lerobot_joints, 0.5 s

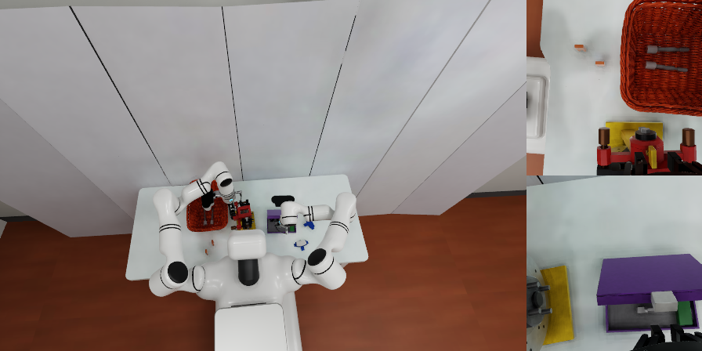R joints 55 81 -147 -116 52 81 93, 292 -163 111, 24 -1 -97, -5 -100 0, 15. L joints -80 -88 125 73 -83 -96 -160, 341 71 211, 0 -3 -100, 100 9 -1, 31. Camera -178 -34 1420, 50 -3 -87, -7 -100 0
{"right_j1.pos": 55.2, "right_j2.pos": 80.8, "right_j3.pos": -147.3, "right_j4.pos": -115.8, "right_j5.pos": 52.3, "right_j6.pos": 81.2, "right_j7.pos": 93.5, "right_grip.pos": 24, "left_j1.pos": -79.5, "left_j2.pos": -87.9, "left_j3.pos": 125.2, "left_j4.pos": 73.3, "left_j5.pos": -83.0, "left_j6.pos": -96.0, "left_j7.pos": -160.0, "left_grip.pos": 50}

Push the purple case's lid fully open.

{"right_j1.pos": 61.0, "right_j2.pos": 77.5, "right_j3.pos": -141.1, "right_j4.pos": -99.2, "right_j5.pos": 66.7, "right_j6.pos": 77.6, "right_j7.pos": 76.4, "right_grip.pos": 13, "left_j1.pos": -72.1, "left_j2.pos": -82.0, "left_j3.pos": 122.2, "left_j4.pos": 85.6, "left_j5.pos": -84.7, "left_j6.pos": -92.5, "left_j7.pos": -118.8, "left_grip.pos": 52}
